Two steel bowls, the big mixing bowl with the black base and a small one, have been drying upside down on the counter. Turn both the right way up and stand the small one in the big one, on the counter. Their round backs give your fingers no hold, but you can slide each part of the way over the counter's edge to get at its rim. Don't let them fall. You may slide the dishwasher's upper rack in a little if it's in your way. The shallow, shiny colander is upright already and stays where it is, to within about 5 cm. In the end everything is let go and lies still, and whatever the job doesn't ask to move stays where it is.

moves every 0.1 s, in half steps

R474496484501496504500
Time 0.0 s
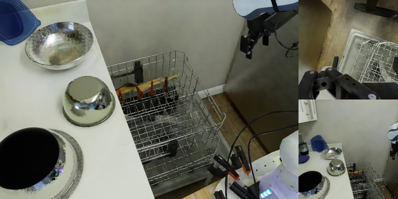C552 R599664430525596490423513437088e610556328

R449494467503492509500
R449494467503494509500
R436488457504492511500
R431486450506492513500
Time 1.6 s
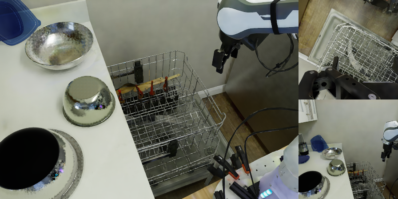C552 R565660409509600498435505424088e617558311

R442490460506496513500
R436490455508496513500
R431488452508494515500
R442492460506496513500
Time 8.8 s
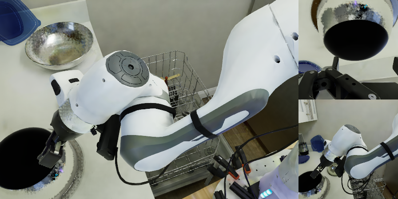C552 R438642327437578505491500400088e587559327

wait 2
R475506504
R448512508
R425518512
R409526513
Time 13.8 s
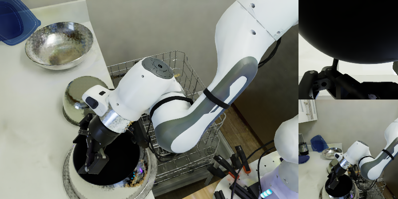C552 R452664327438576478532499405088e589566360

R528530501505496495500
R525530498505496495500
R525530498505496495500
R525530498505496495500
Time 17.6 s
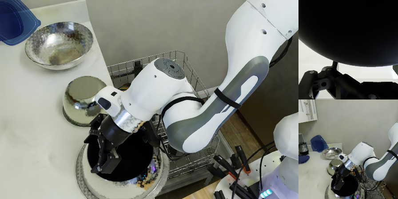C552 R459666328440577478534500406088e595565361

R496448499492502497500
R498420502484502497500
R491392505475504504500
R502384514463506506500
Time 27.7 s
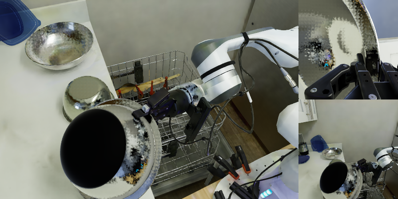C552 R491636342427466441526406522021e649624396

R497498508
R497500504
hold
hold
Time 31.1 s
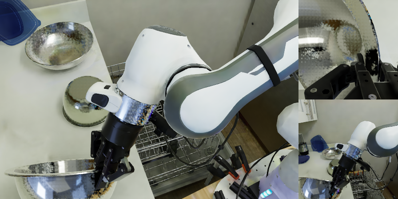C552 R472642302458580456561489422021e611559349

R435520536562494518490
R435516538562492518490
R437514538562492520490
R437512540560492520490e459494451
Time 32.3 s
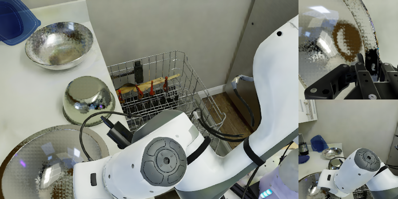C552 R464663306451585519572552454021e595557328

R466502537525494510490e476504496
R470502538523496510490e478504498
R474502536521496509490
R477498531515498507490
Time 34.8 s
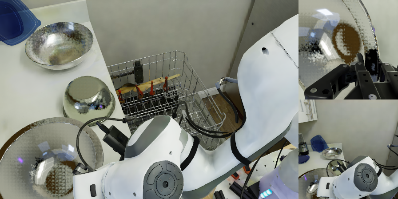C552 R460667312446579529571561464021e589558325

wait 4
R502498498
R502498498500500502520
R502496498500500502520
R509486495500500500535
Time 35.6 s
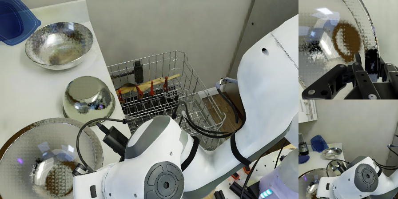C552 R459667311446579528570561464033e589558325

R517478495500500500528
R532456491500500500531
R547434487500502500522
R558418503498506498522
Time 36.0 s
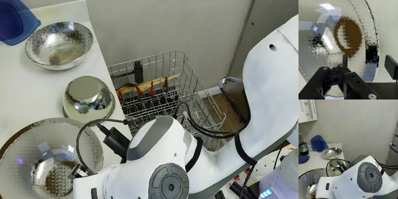C552 R460663308444578528570562464066e592558327

R565412521495510495514
R556428554487514490511e575500597
R546446578484516487505e562504591
R533466595480516485500
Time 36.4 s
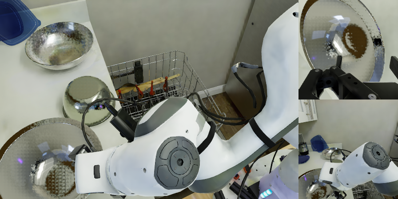C552 R463652314447580527566560455079e600557336

R527478598480516485500
R521484597480516485500
R515484592480516485500
R509484591480516485500
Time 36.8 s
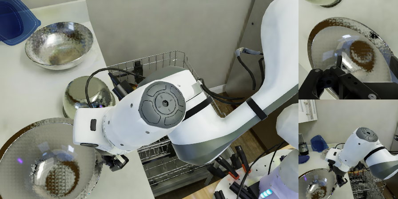C552 R464649329452585523563552442079e603558343

R505482592480516485500
R505484592480516485500
R504486590478514484500
R504490588479514482500e494510534
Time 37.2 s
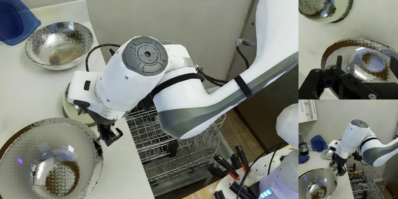C552 R462647344457588518558543431079e603559346

R502494585479514482500e489510531
R503498584478514484500
R503500582476514484500
R503504584476512484500
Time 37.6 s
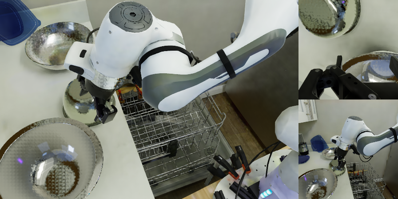C552 R460646358462592512552532421079e600560349

R500506585478512484500
R498510585479514482505
R499512583481514483505
R497514581481514483505
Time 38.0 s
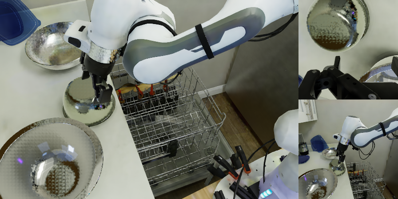C552 R458647372466594505545521413084e596561351

R499514581481512483500
R502514573479510482500
R504518560478508484500
R507522544476506486500
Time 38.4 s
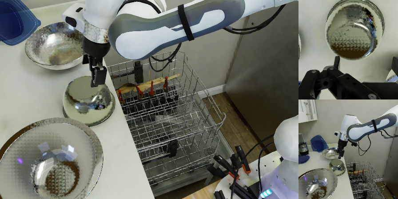C552 R456645386469595503538515409085e590564355

R509528520478502488500
R510532512480500489500
R513532508482500487500
R513532508482500487500
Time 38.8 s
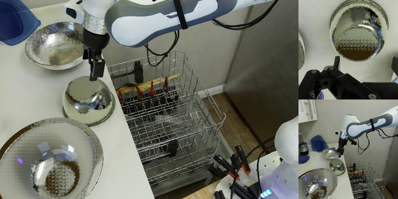C552 R455646391469595498535510407085e589567360

R515530509484500487500
R515532509486500488500
R515532507486500488500
R515534507488500486500
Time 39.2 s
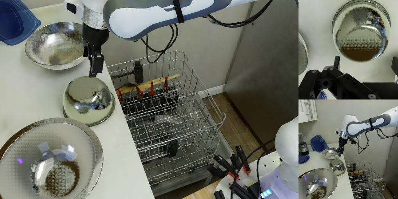C552 R454646394470595496533506406085e588568364

R515534505488500486500
R516532499488498488500
R517532495490496488500
R518532491492496489500
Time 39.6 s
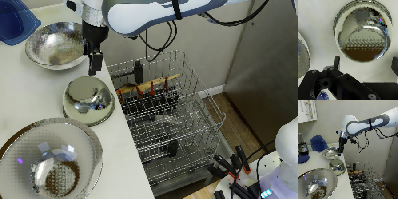C552 R454646396470595495532505405085e587570365

R518532489492496489500
R520532487492496489500
R520532487492496489500
R516528490493496491500
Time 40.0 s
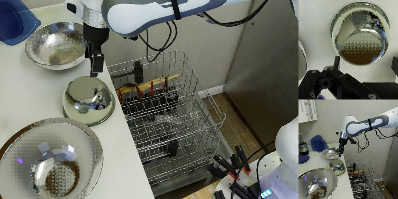C552 R455648395473596493532502405085e587570366

R509520495495496493500
R505510497
hold
hold
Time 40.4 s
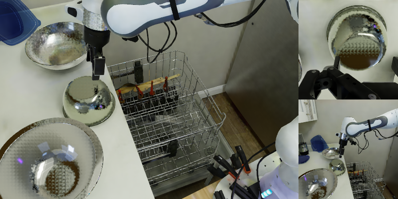C552 R456651394476597490533499406085e586572368

R502496500
R502496500
hold
hold
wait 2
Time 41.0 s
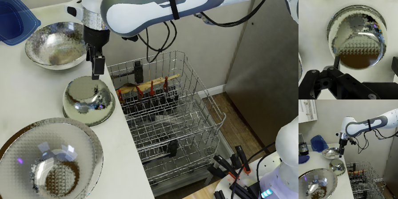C552 R456650395476596490534499406085e586572368

hold
hold
R479506492
R454514484
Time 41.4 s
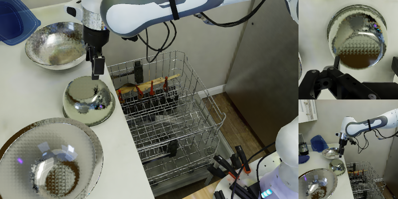C552 R455650394476597491535500406085e585572368

R431522477
R416530470
R408536471496504501500
R405540472494506501500
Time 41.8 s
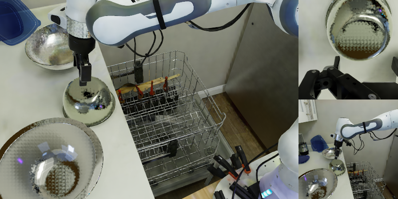C552 R445652390476597493536502407085e577576369

R405542476494506501500
R407546477492506501500
R410554479492506501500
R416564480492506499500e418572505
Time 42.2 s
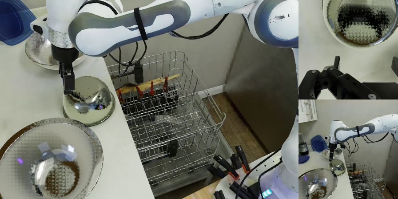C552 R433657386476597493536502407085e567584371

R431580487494506499500e430566505
R445592489494506499500
R461598494496506501500
R472602499495506503500
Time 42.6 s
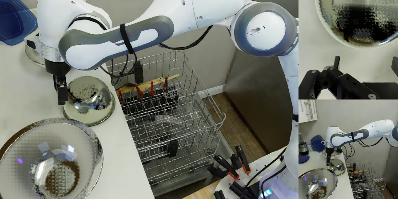C552 R428669384478597492536500407085e561590371

R500584510495506503500
R528564517495506503500
R549540520497506506500
R560524520499506506500
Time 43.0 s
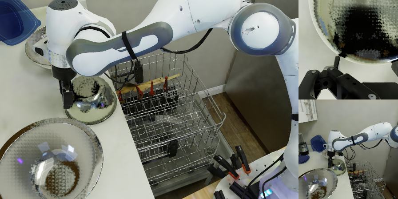C552 R430677387477597491535499406085e561592374

R565516513
R552510502
R545508495
R538508490
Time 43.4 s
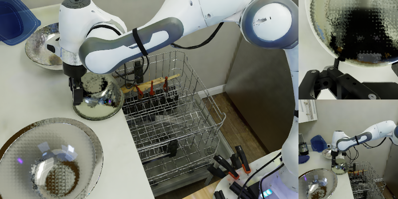C552 R437677391477597492533500406085e567589376

R536508490
R532508489
R532508491
R530508491495500503500
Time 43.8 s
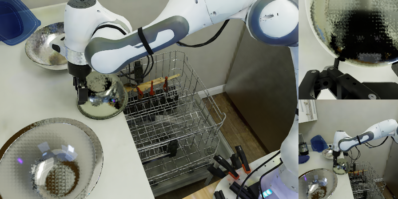C552 R440677392477597493534501406085e570586376

R528508490495500503500
R526508488493500503500
R519508485493500505500
R515506484493500505500
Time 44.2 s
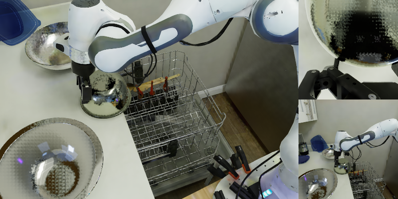C552 R443677393478597493534501406085e571585376

R509506483495502505500e511484492
R507506483495502505500e510486491
R507506483495502505500
R506506487495502503500
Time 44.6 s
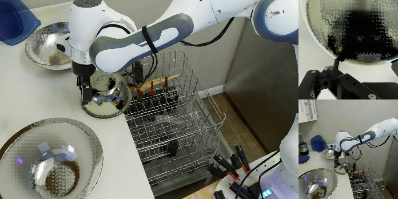C552 R443677391477597491534500406085e572585376

R508506491
R507506497
R504504499
hold
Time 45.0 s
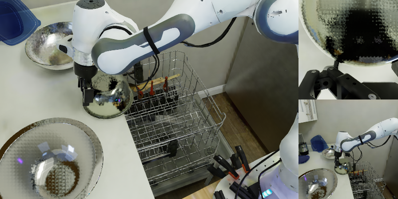C552 R444678391476597491533499406085e573584375

hold
hold
hold
R496470499498500502500
R492442497493502503500
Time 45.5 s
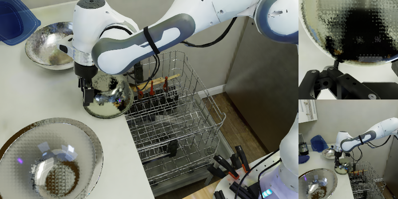C552 R444677390476596490533499406085e573583375

R492416497491504505500
R490398496489504504500
R500394498485504504500
R506394499479506503500
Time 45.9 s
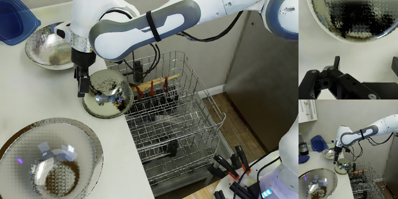C552 R443664390471595486530496405085e577580373

R527410508468510507500
R542428515460512510500
R559452524453516513500
R571472524451516514500
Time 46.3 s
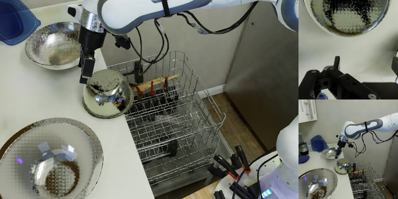C552 R448654393464589472523479405085e585577375

R574484520449516516500
R568484515448516520500
R561482514448518522500e594522548
R556476515447518526500e594528548
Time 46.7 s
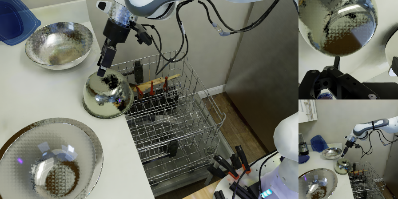C552 R461654397455577455515457411085e598578380

R554472517449520526500
R552468519449520526500
R552466519449520526500
R549466520449520528500
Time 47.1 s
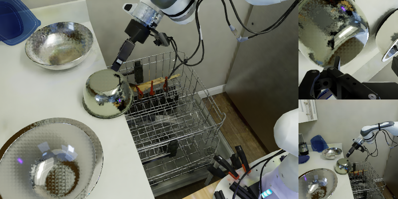C552 R472655401443560444509437423085e611581385

R549468520448520530500
R547470522450520530500
R547474522450520532500
R545476524450520532500
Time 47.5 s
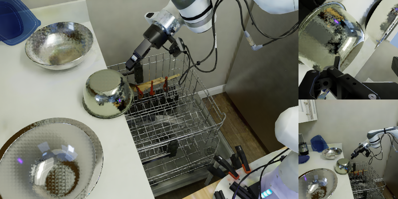C552 R482657404432540439507421440085e624589389

R543482523450520532500
R542488525450520532500
R542502527450520532500
R542512529450522532500
